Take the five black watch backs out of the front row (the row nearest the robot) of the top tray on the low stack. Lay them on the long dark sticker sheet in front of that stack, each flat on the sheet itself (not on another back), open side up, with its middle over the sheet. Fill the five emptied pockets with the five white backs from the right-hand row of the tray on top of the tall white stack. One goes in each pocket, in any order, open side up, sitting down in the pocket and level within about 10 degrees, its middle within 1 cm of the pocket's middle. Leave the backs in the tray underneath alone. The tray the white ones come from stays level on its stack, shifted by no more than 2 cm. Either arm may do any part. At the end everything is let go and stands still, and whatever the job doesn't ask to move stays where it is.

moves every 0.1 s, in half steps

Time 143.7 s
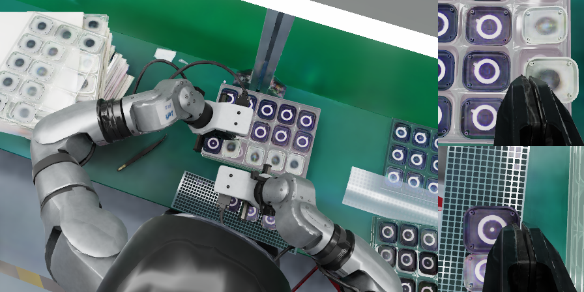C577 R506671265453588510523501597002e556628228 L507663291554583485476498403001e442617280

L503496500
L503496500
L503496500
L503496500
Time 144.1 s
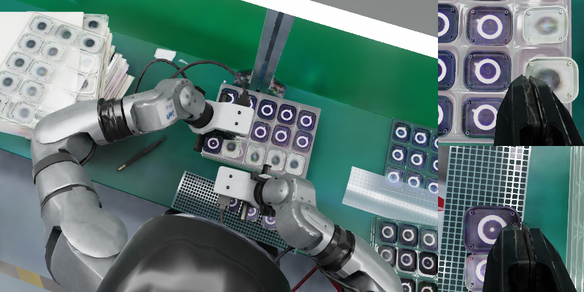C577 R505671265453588510523501597002e556628228 L507663291554583485475499403002e442617280

L501498499
L501500499
hold
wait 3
R501512501500498500499 L503510500
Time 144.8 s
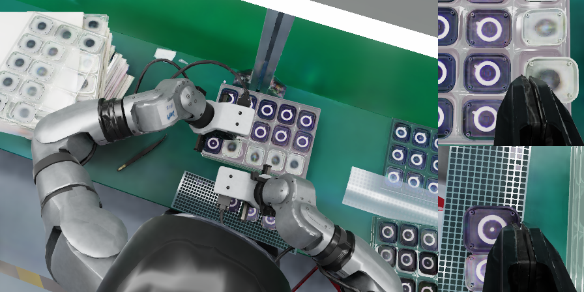C577 R505671265453588510523501597002e556628228 L508663291554583485475499403002e443617280

R500524500 L507518498
R501530501 L507524498
R501528501 L503524500
R499524501 L500522503
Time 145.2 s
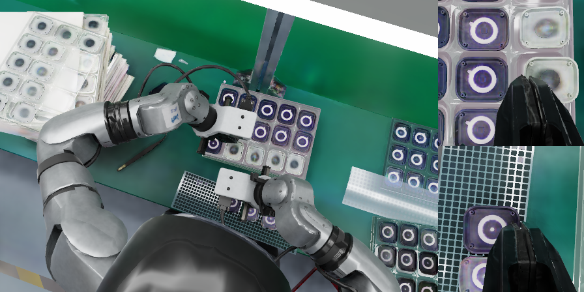C577 R506675265453588509522501598002e555629227 L509666290554583484474498403001e444619280

R499518501 L500516503
R500514500 L500512503
R499508499 L499508501
R497504500 L497506500
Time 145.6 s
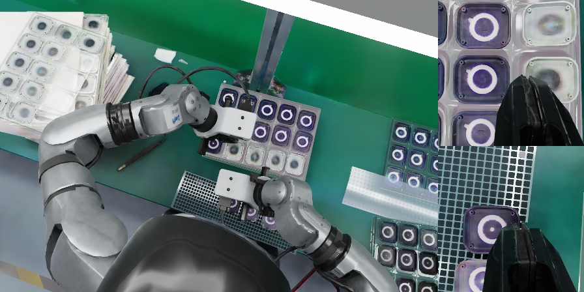C577 R506677265453588509522501598002e555629226 L509668290554583484474499403001e444620279

R499502501500500500514 L500504500500500500514
R499502501500500500509 L500504500500500500508
R500500500500500500506 L499504501
L499502501
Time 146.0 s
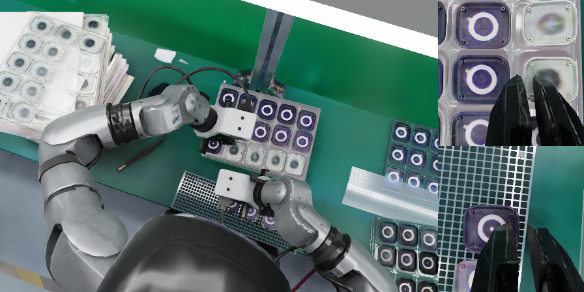C577 R506677265453588510522501598011e555629226 L509668290554583484474499403008e444620279

hold
hold
hold
R500494500 L499494499
R500488500 L500488500
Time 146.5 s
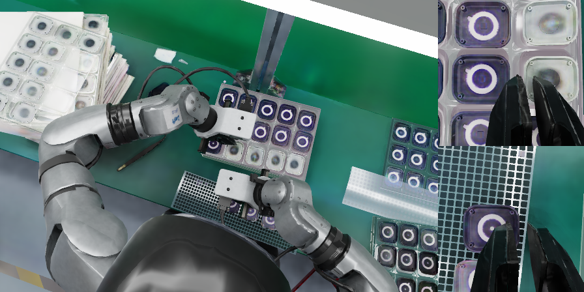C577 R506677265453588510522501598011e555629226 L509668290553583484474499403008e444620279

R497480500 L500480500
R499474501 L501472501
R500472500 L501468501
R500472500 L503468500
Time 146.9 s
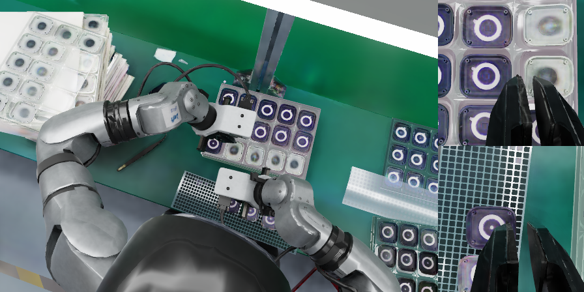C577 R506674265454588510522500598011e555628227 L508665291553583485475499403008e444618280

R499478501 L499472504502488504500
R499482504 L492476509503476511500
R499486504 L486480512503466517500
R497486506500502503500 L486482512500464517500
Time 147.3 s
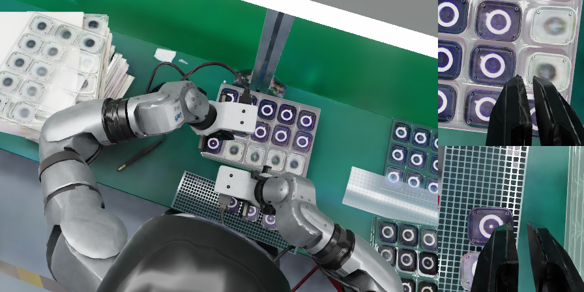C577 R506671266454588510522500597011e556628228 L507662292549587493488499401008e445617281

R496486507 L481482515500472511500
R495486509 L476482519500482508500
R495486509 L474480522502488504500
R495488509 L475482520502490504500
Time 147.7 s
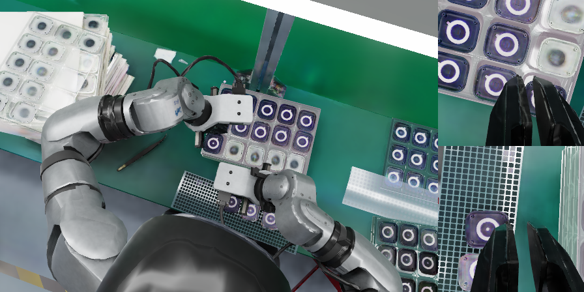C577 R506670267453588511523500597011e555627230 L503659295544590500500500400008e445617281

R496488510 L475480520500490503500
R496490510 L478482517499492504500
R497490511 L478480520500490503500
R497492509 L482484516500492503500
